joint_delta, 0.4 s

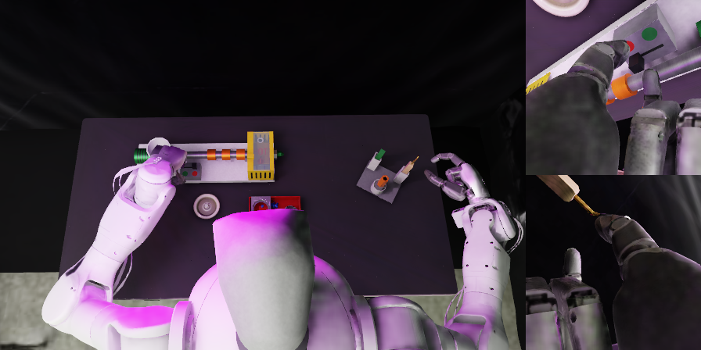R joints -8 -48 110 79 -84 16 23, 433 -470 178, 52 72 -45, -82 58 -2, 29, tips -50 -74 200, -47 -111 199, -28 -77 98, -6 -78 91, 12 -85 82. L joints 32 -52 58 106 -123 44 -19, 463 243 116, 1 2 -100, 99 11 1, 25, tips -46 80 195, -45 112 195, -26 79 99, -6 81 93, 13 86 83. Camera 22 17 1262, 35 -1 -94, -3 -100 0

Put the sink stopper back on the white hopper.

R500500500500500500500501t500500500i500500500l500500500 L358513466570412407506503t500500500i500500500m500500500r500500500l500500500
